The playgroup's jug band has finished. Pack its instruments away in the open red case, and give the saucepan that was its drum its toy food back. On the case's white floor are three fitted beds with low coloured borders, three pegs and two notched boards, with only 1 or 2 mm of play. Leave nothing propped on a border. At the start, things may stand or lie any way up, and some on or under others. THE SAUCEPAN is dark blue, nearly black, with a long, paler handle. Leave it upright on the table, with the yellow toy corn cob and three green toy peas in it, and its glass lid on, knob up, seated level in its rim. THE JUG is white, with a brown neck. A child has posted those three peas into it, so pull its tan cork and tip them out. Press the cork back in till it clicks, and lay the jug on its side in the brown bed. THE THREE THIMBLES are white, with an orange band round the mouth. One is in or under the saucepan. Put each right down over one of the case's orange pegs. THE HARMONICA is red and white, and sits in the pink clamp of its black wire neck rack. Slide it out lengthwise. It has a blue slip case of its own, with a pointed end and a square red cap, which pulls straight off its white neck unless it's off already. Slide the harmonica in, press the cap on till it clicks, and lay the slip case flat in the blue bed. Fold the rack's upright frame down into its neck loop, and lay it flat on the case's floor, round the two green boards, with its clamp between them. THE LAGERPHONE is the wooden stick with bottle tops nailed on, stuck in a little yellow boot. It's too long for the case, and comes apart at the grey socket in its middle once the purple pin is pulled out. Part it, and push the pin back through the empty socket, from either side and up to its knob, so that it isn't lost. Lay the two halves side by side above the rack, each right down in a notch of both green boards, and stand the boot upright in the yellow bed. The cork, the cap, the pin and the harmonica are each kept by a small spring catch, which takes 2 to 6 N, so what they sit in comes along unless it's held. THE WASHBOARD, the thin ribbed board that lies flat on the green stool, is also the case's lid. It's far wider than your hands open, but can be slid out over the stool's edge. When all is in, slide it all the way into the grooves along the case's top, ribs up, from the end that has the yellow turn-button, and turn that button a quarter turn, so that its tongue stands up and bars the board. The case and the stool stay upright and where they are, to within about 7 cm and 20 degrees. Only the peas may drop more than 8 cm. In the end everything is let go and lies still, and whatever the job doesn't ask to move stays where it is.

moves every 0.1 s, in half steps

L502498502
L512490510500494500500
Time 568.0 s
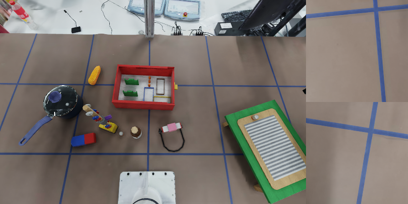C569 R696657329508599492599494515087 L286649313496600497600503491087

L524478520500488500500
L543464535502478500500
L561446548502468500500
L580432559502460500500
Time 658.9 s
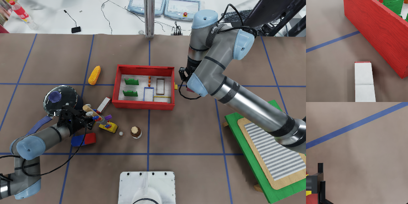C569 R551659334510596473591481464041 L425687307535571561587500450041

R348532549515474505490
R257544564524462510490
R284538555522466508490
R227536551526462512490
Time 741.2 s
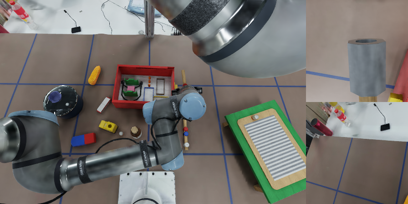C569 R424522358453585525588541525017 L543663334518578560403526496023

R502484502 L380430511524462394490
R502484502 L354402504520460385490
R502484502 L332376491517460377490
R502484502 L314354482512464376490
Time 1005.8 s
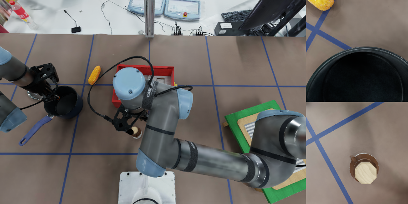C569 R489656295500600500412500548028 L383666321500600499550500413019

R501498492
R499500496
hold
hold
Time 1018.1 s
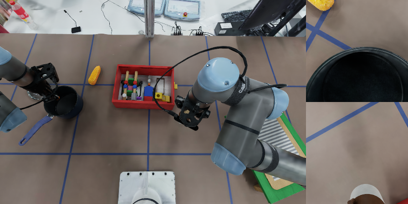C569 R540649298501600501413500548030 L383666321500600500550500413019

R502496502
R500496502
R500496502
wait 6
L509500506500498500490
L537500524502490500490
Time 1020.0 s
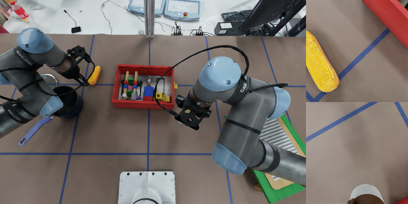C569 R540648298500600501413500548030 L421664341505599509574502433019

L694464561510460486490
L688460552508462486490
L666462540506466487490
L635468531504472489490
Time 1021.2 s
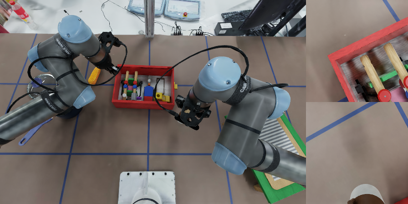C569 R540648298500600501413500548030 L454656350511598516588498452019

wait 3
L509506505498498500490
L535524512494490501490
L573550524488478502490
L615576530484464503490
L654594533479452506490
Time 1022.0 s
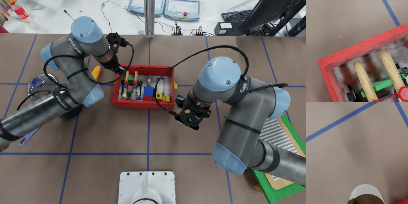C569 R540648298500600501413500548030 L462662352509599513591497459019

L682602529477444506490
L694598518475442508490
L690586505477442510490
L670570494479450510490
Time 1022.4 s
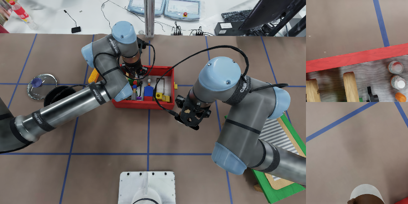C569 R540648298500600501413500548030 L484673355504600505598497482019

L632548489485460509490
L587530488491474506490
L552516493494484503490
L526508495496492503490
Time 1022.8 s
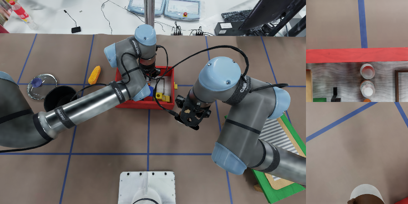C569 R540648298500600501413500548030 L496678354500600501600500495019

L512504498
L506502499
hold
hold
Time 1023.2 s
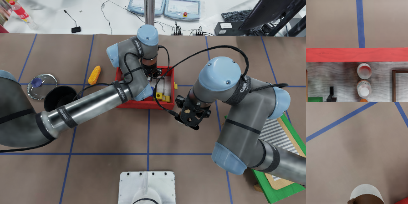C569 R540648298500600501413500548030 L497679354500600500600500496019

hold
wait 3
L498510500
L498522500
L498532500
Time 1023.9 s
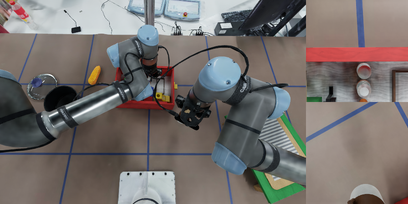C569 R540648298500600501413500548030 L498679354500600499600500496019

L498538500
L498538500
L500528500
L500526500
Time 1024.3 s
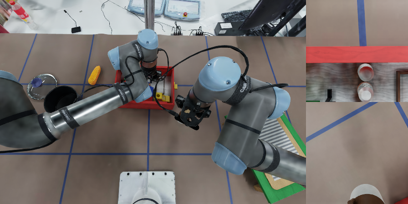C569 R540648298500600501413500548030 L497684354500600499600500496019

L500524502
L500524502
L500524502
L500522502
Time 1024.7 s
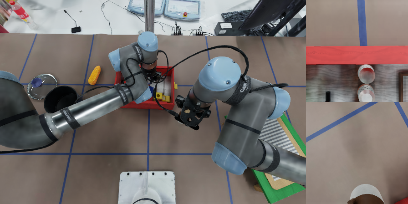C569 R540648298500600501413500548030 L497687354500600499600500496019

L500518500
L502518500
L502516500
L502516502
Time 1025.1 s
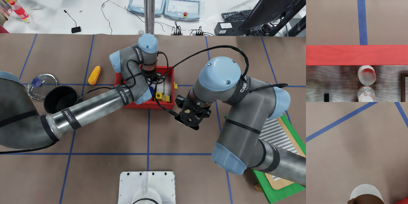C569 R540648298500600501413500548030 L497689354500600499600500496019

L500514502
L500512502
L500510502
L500510502
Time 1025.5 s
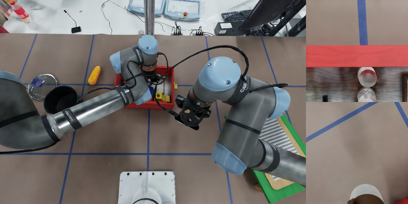C569 R540648298500600501413500548030 L497690354500600499600500496019

L500510502
L500510500
L500508500
L500508500
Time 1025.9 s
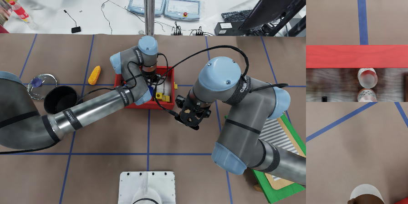C569 R540648298500600501413500548030 L497691354500600499600500496019

L500508502
L500508502
L500508502
L500508502
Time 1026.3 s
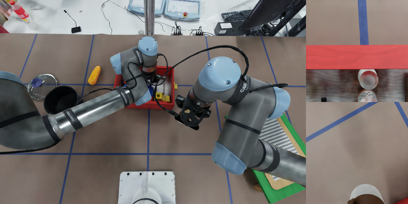C569 R540648298500600501413500548030 L497692354500600499600500496019

L502508500
L502508500
L502506500
hold
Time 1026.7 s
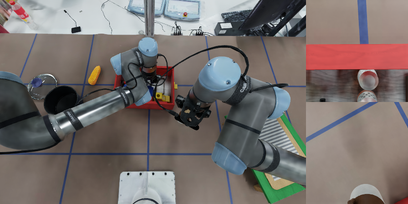C569 R540648298500600501413500548030 L497693354500600499600500496019

hold
hold
hold
L500500502502500500514
L500498502502500500508
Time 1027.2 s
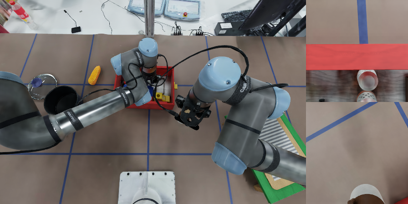C569 R540648298500600501413500548030 L497694354500600500600500496019

L500498502502500500508
L498498500500500500508
L498486500500500500508
L496476499
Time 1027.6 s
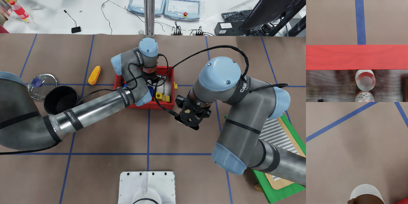C569 R540648298500600501413500548030 L498693354500600500600500496027

L496466499
L496458501
L495454505
L495452505
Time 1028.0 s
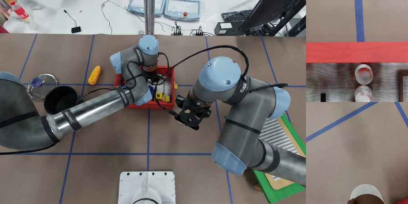C569 R540648298500600501413500548030 L498688353500600500600500496027

L495450505
L495450505
L494448503
L494448503
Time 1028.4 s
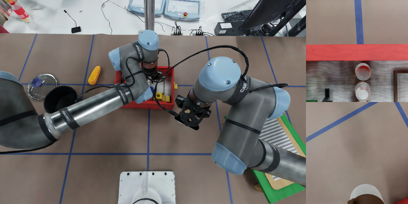C569 R540648298500600501413500548030 L498683353500600500600500496027

L494460503
L495474505
L495484505
L495492505
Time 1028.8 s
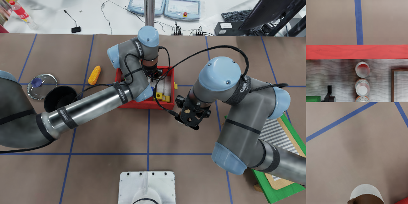C569 R540648298500600501413500548030 L498679353500600500600500496027

L495496505
L494498503
L494498503
L496498503
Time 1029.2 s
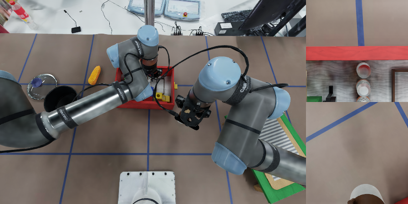C569 R540648298500600501413500548030 L498678354500600500600500496027

hold
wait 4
L505502495504506497500
L511502484510522490500
L524498465520546478500
